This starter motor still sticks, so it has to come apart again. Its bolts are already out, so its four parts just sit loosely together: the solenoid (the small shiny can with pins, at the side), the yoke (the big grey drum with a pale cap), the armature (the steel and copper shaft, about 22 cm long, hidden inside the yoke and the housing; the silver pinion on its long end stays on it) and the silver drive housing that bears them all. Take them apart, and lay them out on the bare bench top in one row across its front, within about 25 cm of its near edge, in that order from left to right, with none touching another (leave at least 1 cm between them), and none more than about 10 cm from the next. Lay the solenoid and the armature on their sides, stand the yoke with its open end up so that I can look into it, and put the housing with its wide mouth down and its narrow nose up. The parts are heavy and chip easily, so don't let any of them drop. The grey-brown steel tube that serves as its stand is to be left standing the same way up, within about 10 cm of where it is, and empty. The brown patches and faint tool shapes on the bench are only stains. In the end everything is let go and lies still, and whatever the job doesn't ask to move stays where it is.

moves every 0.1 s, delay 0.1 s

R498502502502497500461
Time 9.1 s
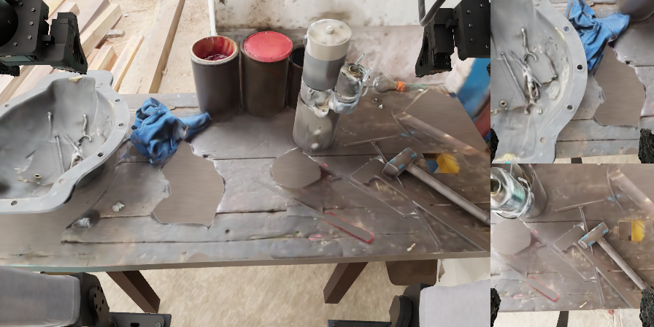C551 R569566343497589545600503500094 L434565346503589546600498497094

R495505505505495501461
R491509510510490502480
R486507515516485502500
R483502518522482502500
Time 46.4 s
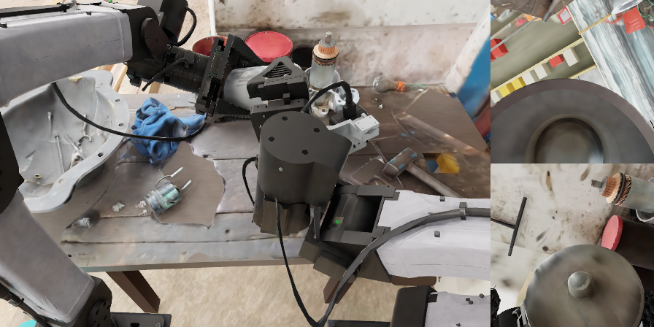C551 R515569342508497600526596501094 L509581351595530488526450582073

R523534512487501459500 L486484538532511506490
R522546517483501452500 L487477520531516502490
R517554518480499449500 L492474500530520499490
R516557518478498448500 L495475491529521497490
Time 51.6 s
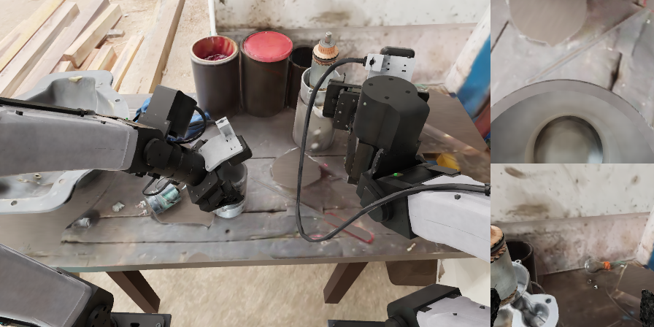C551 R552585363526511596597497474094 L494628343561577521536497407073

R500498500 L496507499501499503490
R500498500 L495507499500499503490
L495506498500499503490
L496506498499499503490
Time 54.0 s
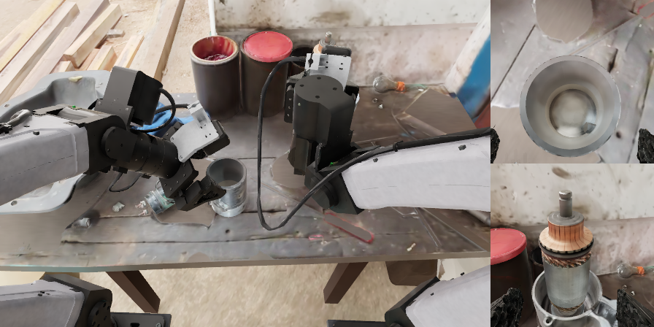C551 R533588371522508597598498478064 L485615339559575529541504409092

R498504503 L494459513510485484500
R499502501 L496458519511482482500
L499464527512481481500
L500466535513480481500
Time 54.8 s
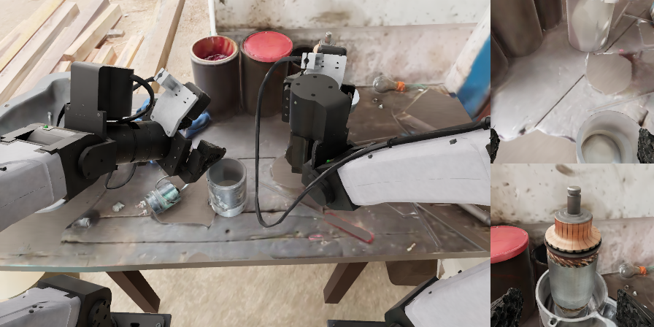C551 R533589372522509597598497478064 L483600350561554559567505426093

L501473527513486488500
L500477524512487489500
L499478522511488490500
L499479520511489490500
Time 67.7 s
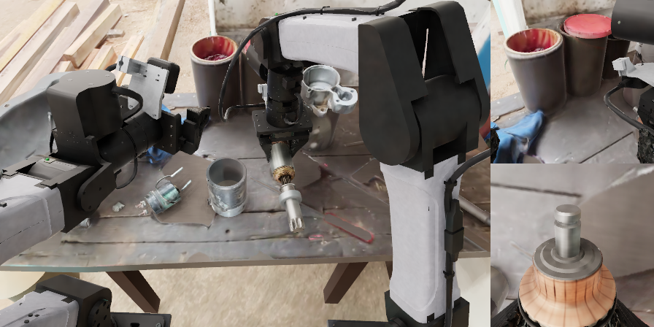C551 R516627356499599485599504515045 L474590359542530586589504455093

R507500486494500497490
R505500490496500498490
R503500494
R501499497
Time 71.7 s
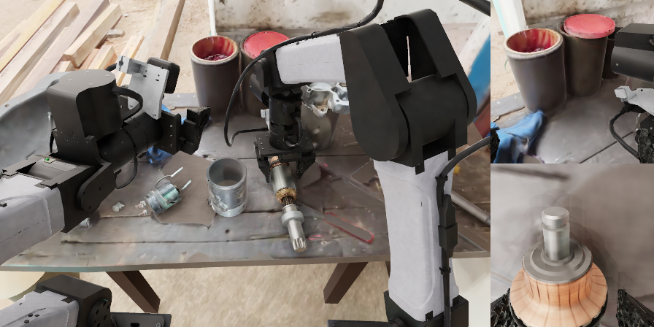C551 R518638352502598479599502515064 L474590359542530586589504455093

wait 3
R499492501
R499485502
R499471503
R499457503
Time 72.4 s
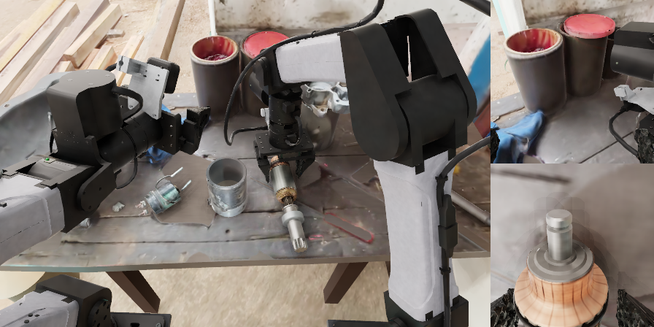C551 R518637353501598480599502515064 L474590359542530586589504455093

R502450493500502499500
R505447482501505498500
R507455477500505498500
R510450473504508499500
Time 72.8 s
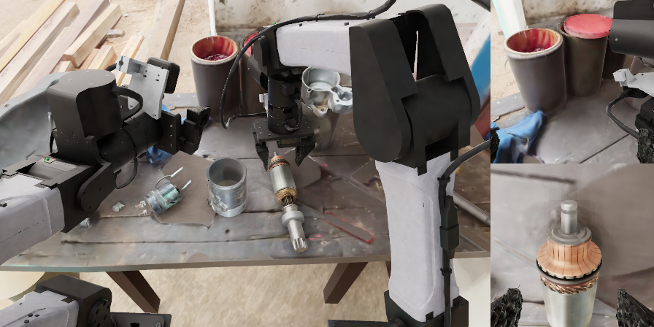C551 R518629354501598480599502514064 L474590359542530586589504455093

R513450468507511499500
R516451463508513499500
R522452466510515499500 L507500500500499500479
R527455471511516498500 L514501499500497500479
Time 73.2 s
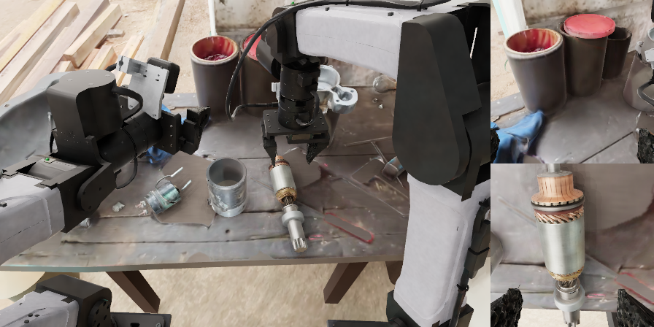C551 R521617347498599486600503506064 L474590359542530586589504455088

R531459475511517498500 L519501500500495499489
R538463481511517497500 L527501500500492498500
R545466486511518497500 L530501501500487497500
R548468489512518496500 L534497501500485496500
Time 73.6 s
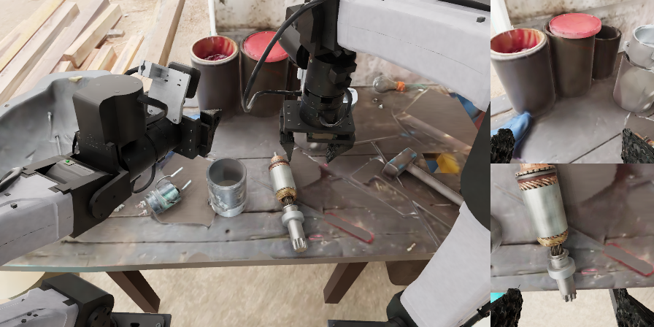C551 R528607341495600496600504493064 L483591357542530585589505454072

R535476490509513496500 L518493505501485496500
R535477492509512496500 L514490506502483496500
R538478495509512497500 L518491504502482496500
R547476496510515497500 L531494499502483496500
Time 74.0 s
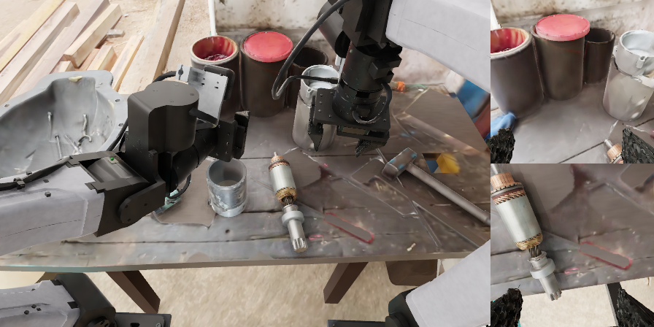C551 R538601340496600505598505480064 L494591356535530589593503462072

R537478495509511497500 L521496500501486497500
R536478495510509496500 L517497502501484496500
R538479496510508496500 L520496501501484496500
R546478498511511496500 L531498498501484497500
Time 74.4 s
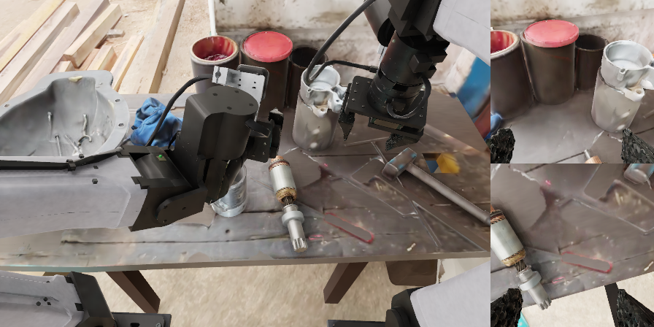C551 R549597341497599513594507467064 L504589354527528592596501471072

R535480499510508496500 L522501497500487498500
R533479501511507496500 L519505500500486499500
R535477502512507496500 L520509501499485500500
R544473504514510497500 L531513499498486502500
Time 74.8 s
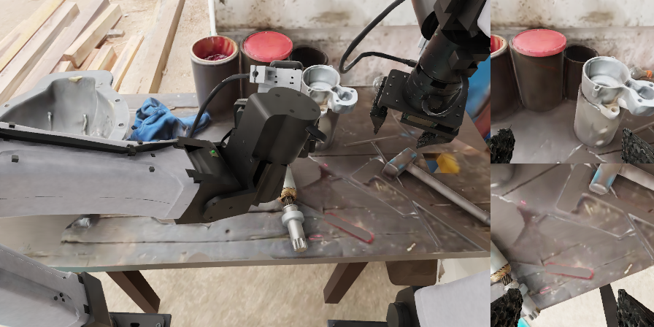C551 R561594341500599517590507457064 L516587354520525595598495480072

R533474505514507497500 L521515498498489503500
R530470509516506497500 L518517501498488504500
R532466511517506497500 L519520505498487504500
R540461512520509496500 L530522506498487504500
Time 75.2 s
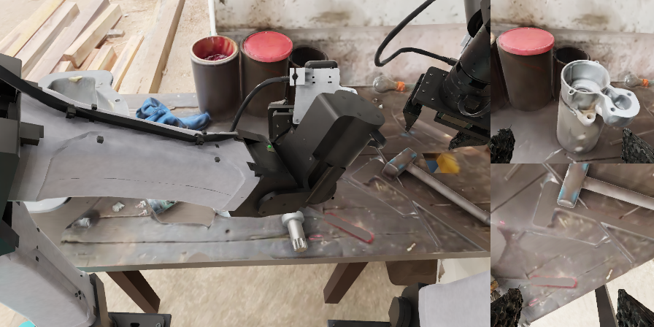C551 R572593340502598520585509447064 L527587354513524596599491489072

R531465511518507496500 L520523502498490506500
R522469510516504496500 L515525505498491507500
R515470509514502496500 L512525508498491507500
R516470509514503496500 L516525511498491507500
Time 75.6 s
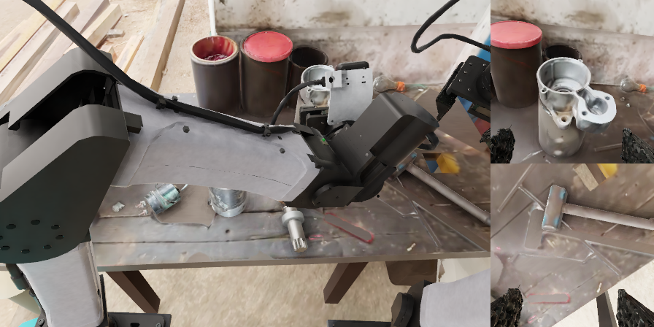C551 R582589341505596526579512440064 L537589356506525597599488496072

R515471509514502495500 L513527509498492508500
R512473508513502495500 L508526506498493509500
R508475508512501495500 L501523502498495509500
R506475508511500495500 L499521502498495509500
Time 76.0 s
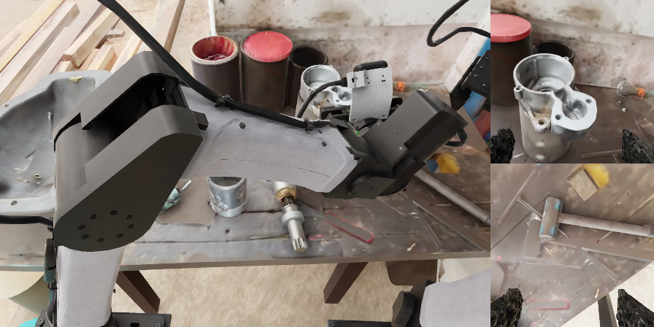C551 R586587341506595529577514438064 L544592360502525597599486501072

R505476508511500495500 L499521502498496509500
R504476508511500495500 L501521504498496509500
R504478507510500496500 L500523504498496509500
R504478507510500496500 L500524504498496509500
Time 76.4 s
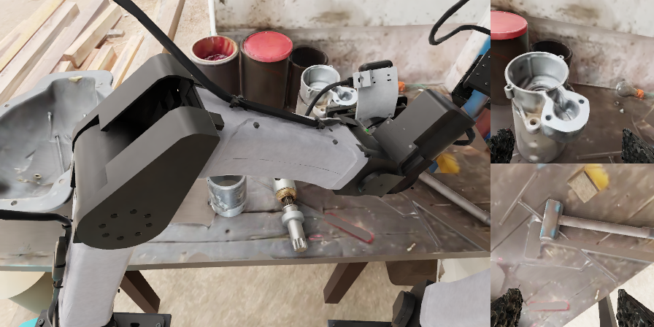C551 R586586342507595530577514438064 L546593361501525597599486503072

R503479506509500496500 L499523504498496509500
R502484504507500497500 L498522504498496510500
R501492502504500498500 L496521502498496510500
L494520501498496510500
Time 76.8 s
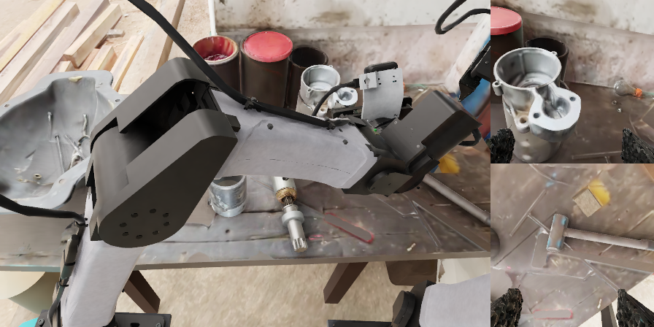C551 R587581343510592538578516440064 L548594362501526597599485503072

R500502501 L493520500499496510500
R500503500 L492519500499497510500
R500503499 L493519500499497510500
R500503499 L493520500498497510500
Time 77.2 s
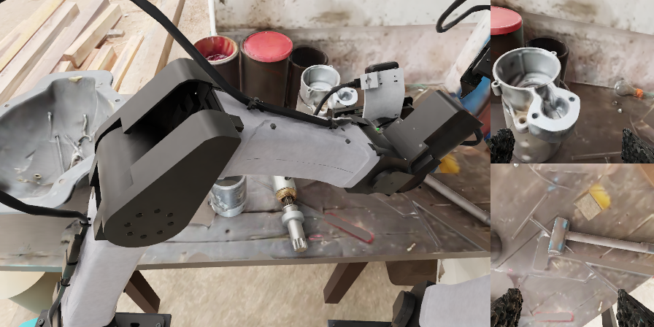C551 R587580343511591539578517440064 L549594362500525597599486504072

R500503499 L494518499498497509500
R500503499 L495512499499498507500
R500503499 L497503499
R500503499 L498497500
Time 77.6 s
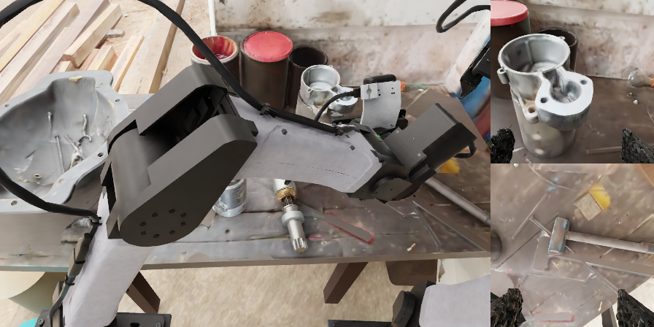C551 R587580343511591539578517440064 L547600362495527596600494506072

R500503499 L499498500
R500503499 L500498500
R500503500 L500498500
R500503499
R500502500
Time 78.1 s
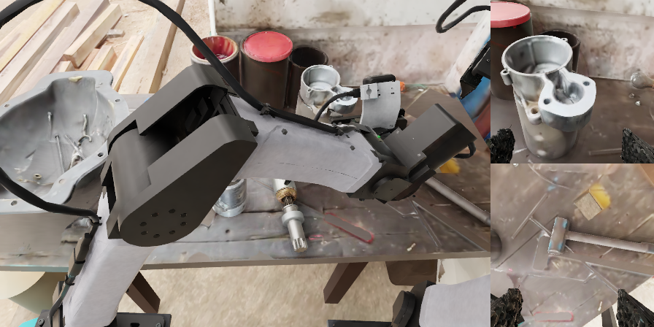C551 R587580343510592539578517440064 L547599362494526596600495507072

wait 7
L500500507
L499502513
L498505526501499499500
L498510537501498499500
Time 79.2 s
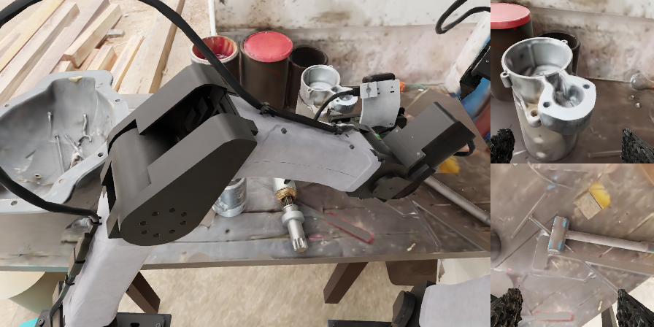C551 R587581343510592539578517440064 L546599363494526597600494508072

L500514537
L504517532500501500500
L508513518
L511507509500504500500
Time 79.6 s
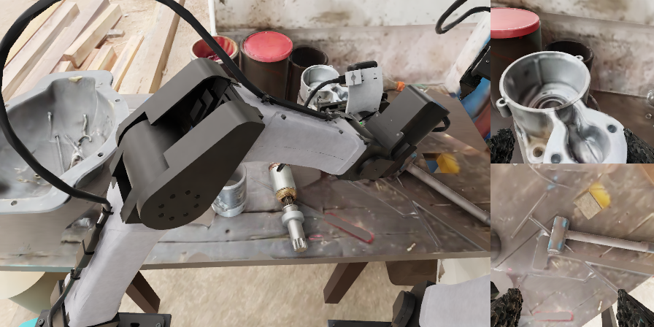C551 R587581343510592539578517440065 L543601374489524596599494513072

L512505505500504499500
L511506504499504499500
L510507503499503500500
L509508503498503500500
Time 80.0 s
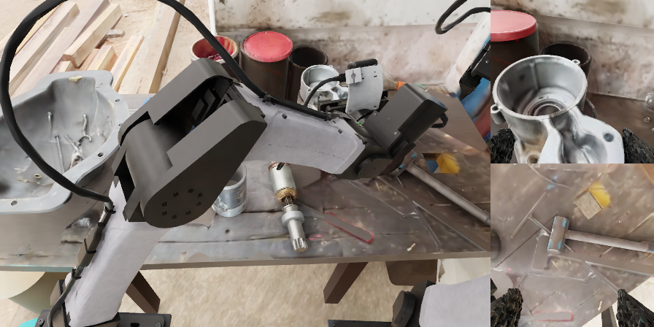C551 R587581343510592538578517440065 L543600375490523597599493512072

L507508502499503500500
L504506501
L502503501499501500460
L500503501499500501460
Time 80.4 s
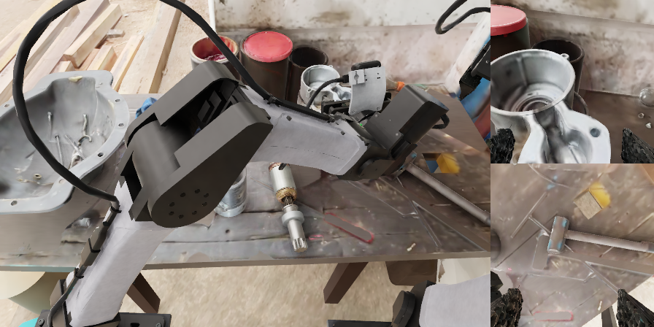C551 R587581343510592538578517440065 L546602375492524597599492510063

L499503500499500501460
L499503500499500501460
L499502500499500501460
L499503500499500501460
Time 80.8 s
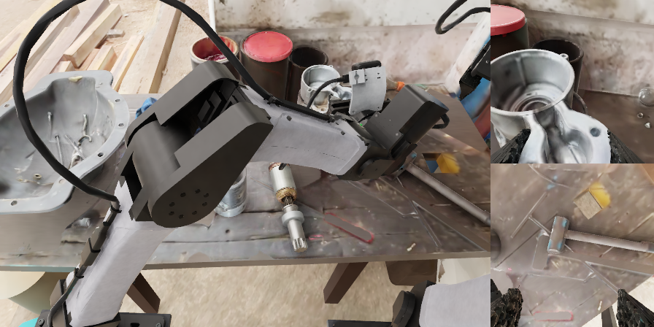C551 R587581343510592538578517440065 L546602375492524597599492510048

L499494500501499499490
L499485501503498497490
L499478500503498497490
L498471500503498496490
L498457500503498496490
L497443500504498495490
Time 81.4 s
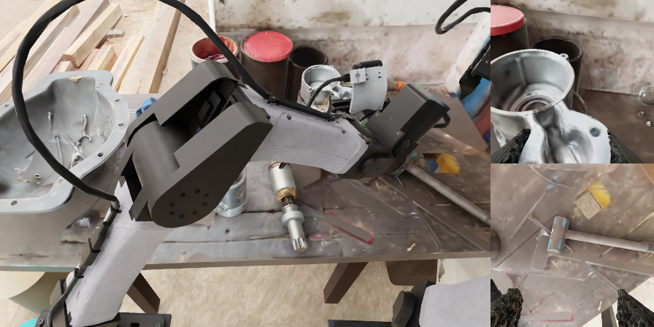C551 R587581343510592538578517440065 L546602375493525597599494509048

R494501507499500503505 L493430497505498493490
R488503514498501506505 L486421494507497490490
R489502513499501505500 L485427493507497490490
R490499507500501504500 L486431495508496489490
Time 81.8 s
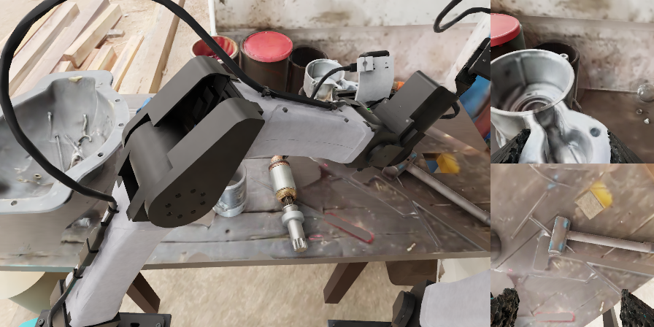C551 R587582346509593537578517439069 L547597375493527596600498508048

R492496503501502504500 L487434495509496488490
R484497513500502508500 L479433490509496485490
R474500524498502512500 L470429484510496482490
R476502520497502511500 L471431485510496482490
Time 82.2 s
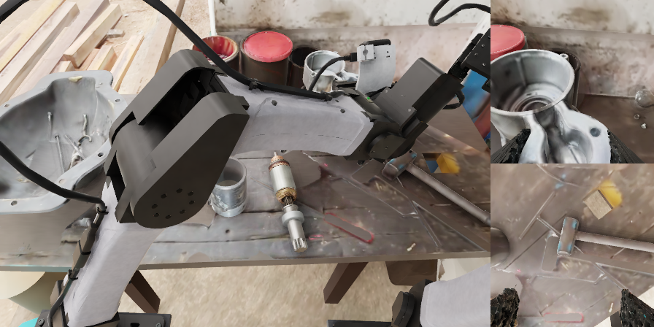C551 R585582350505593537577520439069 L545592374494527596600496507048

R473505518495503514500 L468432483511496480490
R471504516495504516500 L464442480512496477490
R465503522495504518500 L456451475512496475490
R462506522494503519500 L454451474512496472490
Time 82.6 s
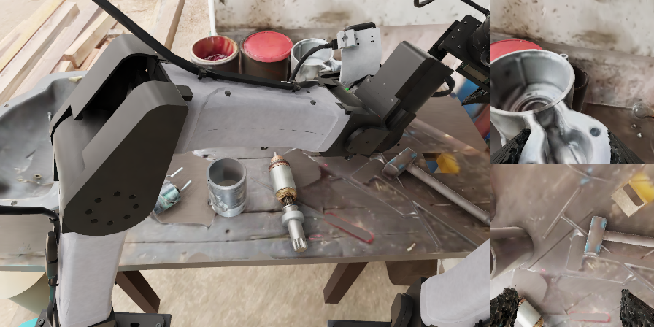C551 R578584359495593536573528438069 L537585370496525597599489507048

R459507521492503521500 L456449475513496467490
R457506520492504522500 L456450475514496463490
R462504514492504520500 L463455478513497465490
R459503511492504522500 L466460479512497464490
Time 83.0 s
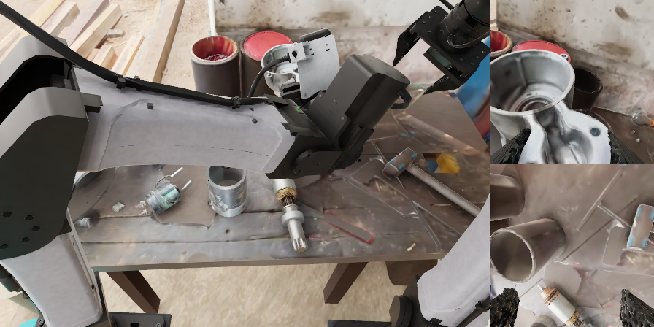C551 R569586369480592533567538436069 L524582363498522598596473508048

R457502511491504524500 L468464479512498462490
R463502507492503520500 L473466482511498467490
R459502506491503522500 L475467483511499465490
R456502504490503524500 L477467483511499462490
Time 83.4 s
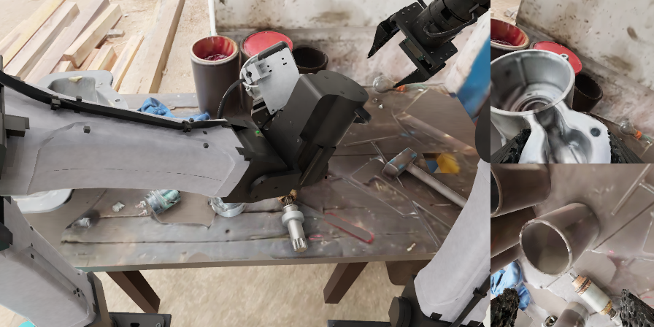C551 R559588376462588530557547432069 L515582358501518598588453508048

R452499504490503527500 L476471483511499459490
R450498502489503529500 L479471484511499457490
R452495497489503530500 L486470487511500456490
R453493493489503530500 L491471489510501455490
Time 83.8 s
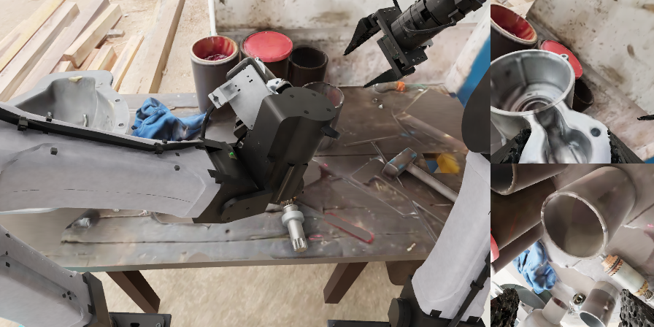C551 R548588379446580526545554429069 L510584355503514599576435507048

R456491487489503531500 L497470492510501455490
R458492482489503530500 L500469494510502455490
R468489484492502523500 L500468495509501463490
R474479483496502520500 L500472495508501469490
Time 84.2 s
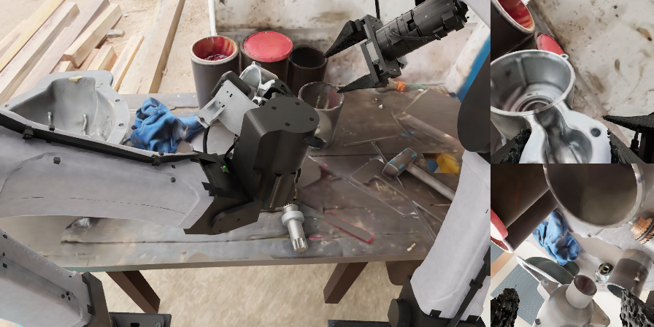C551 R538590377428566520528555421069 L510583355507510599554416505048

R477471482499502518500 L500476496506501475490
R478471478499501517500 L501479496506501479490
R481473479499501516500 L501482496505501481490
R483476483499500513500 L500482496505501483490
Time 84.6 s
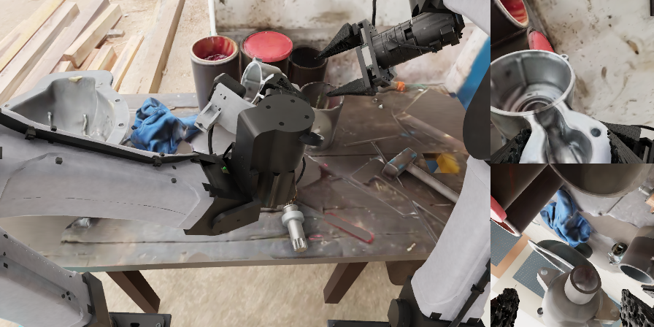C551 R534587373419555521517556419069 L511582355507507600541409503048

R486479484499500511500 L499481496505501485490
R487480484499500510500 L499480495505501486490
R488480482499500510500 L499480495505501487490
R488479482499500510500 L499481495505501488490
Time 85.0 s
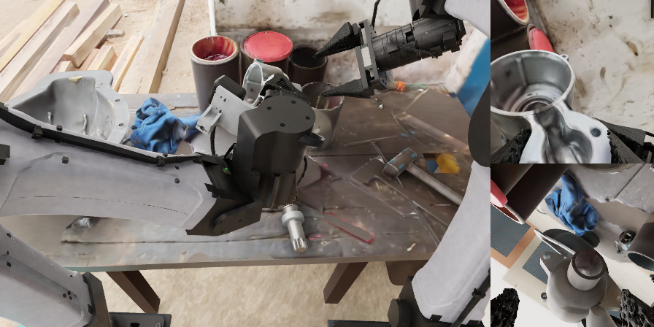C551 R532586371416551521513556418069 L511582355508506600538408503048

R489479483499500509500 L499482495505501489490
R490482485499500508500 L498484496504501491490
R492484487499500506500 L497487497503500493490
R493485489499500505500 L497488498502500495490
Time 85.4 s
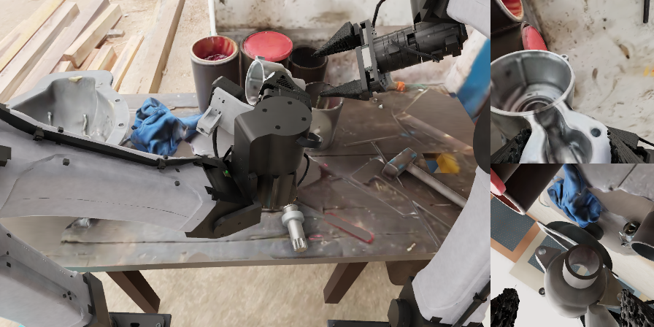C551 R531584370414547521510556418069 L511580355509503600532405500048

R493485490499499505500 L497491498502500496490
R493486489500499505500 L498494499
R493486489500499505500
R494488490500499504500
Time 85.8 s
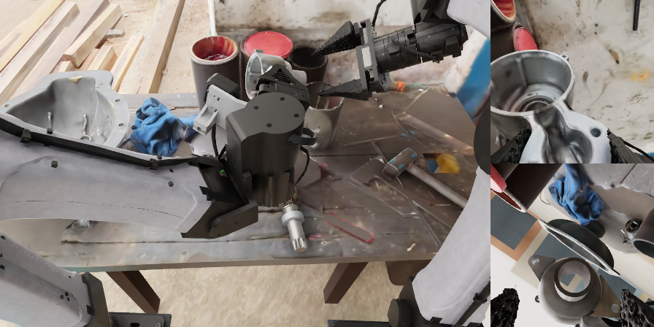C551 R530583369413545521509556418069 L511577354509501600527404498048

R496491493
R497497496
R498501497
R499502497497500500500
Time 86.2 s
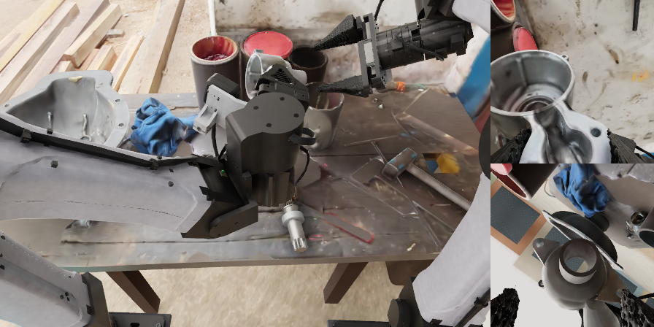C551 R529580368412542522508559419069 L511577354509501600527404498048

R499503498
R500503498
R500502499
R501502500
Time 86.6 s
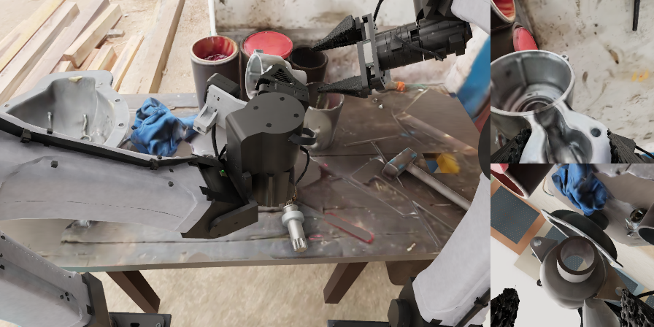C551 R529580367412542521508557418069 L511577354509501600527404498048

R501502500
R501502500
hold
R501502501
R501502501
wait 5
R496506502
R490510503
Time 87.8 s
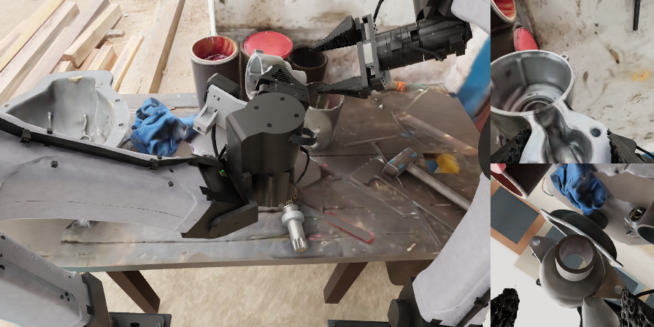C551 R529580367412542521508556418069 L511577354509501600528404498048

R484513506
R482510509503501499500
R484505512506502499500
R487501512507502499500
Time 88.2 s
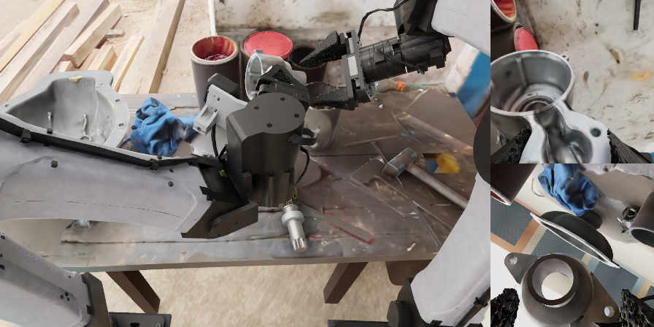C551 R524587366411543517509551414069 L511577354509501600528404498048

R491495512508502499500
R492493511508502499500
R493494510507502499500
R493494509507501499500
